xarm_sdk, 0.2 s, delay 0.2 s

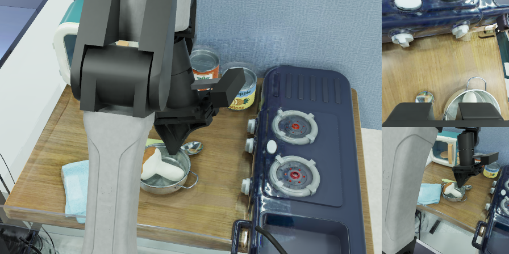R 351 -8 29, -30 -29 -91, -95 21 24, 5. Camera -179 -133 658, 68 12 -73, 17 -99 0
arm.set_servo_cartesian([351.5, -8.3, 28.6, 165.1, -19.5, -97.4])
arm.set_gripper_position(60)

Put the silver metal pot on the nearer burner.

arm.set_servo_cartesian([364.6, -16.0, 101.8, 167.1, -19.3, -85.7])
arm.set_gripper_position(0)
